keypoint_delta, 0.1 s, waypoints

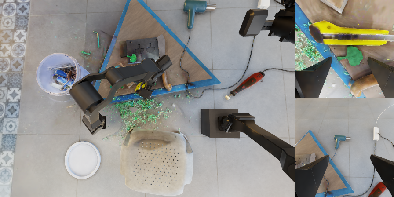R 331 391 288, -3 66 75, 100 1 2, 86. L -19 723 156, -1 100 -1, 37 1 93, 75. Camera 797, -5 99 10, 100 5 0

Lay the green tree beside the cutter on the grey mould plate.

R500500500501500500501499500 L502506502503500503500501495
